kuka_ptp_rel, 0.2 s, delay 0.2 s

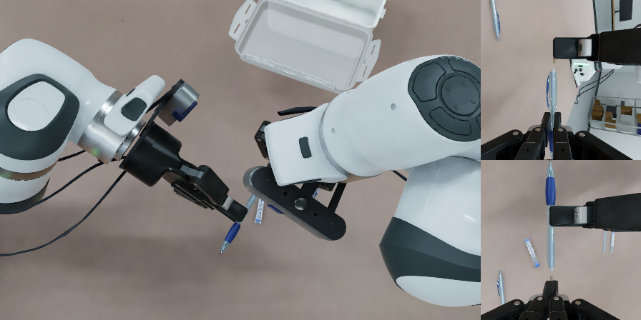R joints 61 -2 -3 -146 -9 168 -85, 291 -60 173, 26 32 -91, 42 81 41, 2. L joints 28 64 -78 -142 -25 171 25, 224 -3 160, -43 -80 -41, -26 -32 91, 8. Camera 0 -3 799, 43 -1 -90, 0 -100 1

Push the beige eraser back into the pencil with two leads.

R: PTP_REL {A1 0.01, A2 -0.01, A3 -0.02, A4 -0.05, A5 0.16, A6 0.07, A7 -0.23}
R: GRIP(1.6)
L: GRIP(5.1)
